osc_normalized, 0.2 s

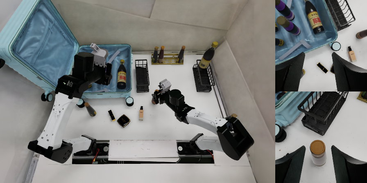R 311 -89 133, 80 53 -29, 55 -83 0, 53. L 298 188 345, 76 -30 -57, -37 -93 0, 55. Camera -151 26 953, 50 0 -87, -1 -100 -1

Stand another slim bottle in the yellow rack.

[-0.002, -0.006, -0.002, 0.005, 0.000, 0.000, -0.11, 0.000, 0.000, 0.000, 0.000, 0.000, 0.000, -0.15]
